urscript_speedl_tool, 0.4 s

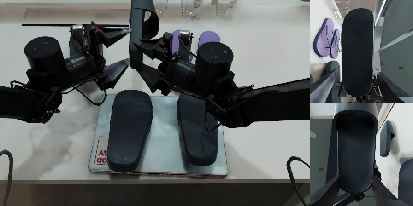R -36 461 494, -83 1 55, 0 100 -2, 63. L -58 462 519, 80 1 59, 1 -100 0, 88. Camera 674, 1 79 62, 100 -1 0

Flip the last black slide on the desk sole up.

speedl(in_tool([0.000, 0.000, 0.000, 0.00, 0.00, 0.00]), a=5) # right
rq_move(189) # right
speedl(in_tool([-0.011, -0.002, 0.025, 0.00, 0.00, 0.00]), a=5) # left
rq_move(0) # left
